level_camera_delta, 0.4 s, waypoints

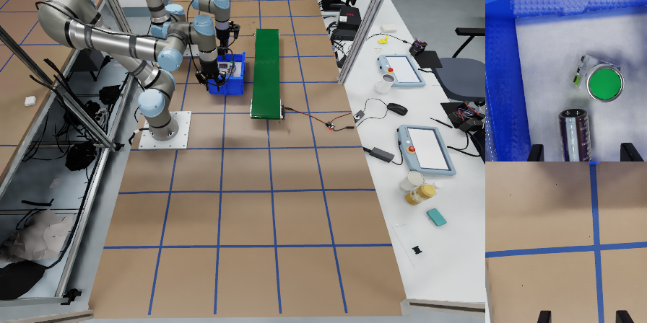R -157 788 848, -1 100 0, 100 1 -7, 49. L -123 878 1222, -1 100 0, -14 0 -99, 56. Camera 995, -2 87 49, 100 2 0

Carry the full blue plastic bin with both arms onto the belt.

R477495583500500500501 L546447486500570499499
